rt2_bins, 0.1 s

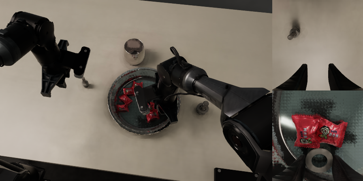R 274 -67 24, -2 0 -100, 93 36 -1, 35. L 274 228 132, -1 0 -100, -100 4 1, 27. Camera -13 -19 741, 42 6 -91, 13 -99 0

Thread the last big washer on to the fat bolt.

0 128 128 128 128 128 128 182 128 128 128 128 128 128 187
